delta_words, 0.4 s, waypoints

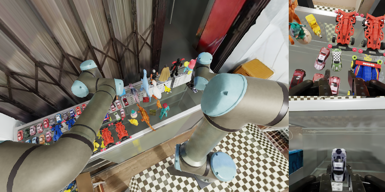R 357 850 545, 11 99 5, -90 12 -42, 28. L -216 812 370, 22 92 -31, -82 0 -57, 36. Camera 897, 0 88 48, 100 0 0

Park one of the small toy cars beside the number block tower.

R tipaway 0 close 28 L right 6 down 16 near 4 tipnear 1 close 1
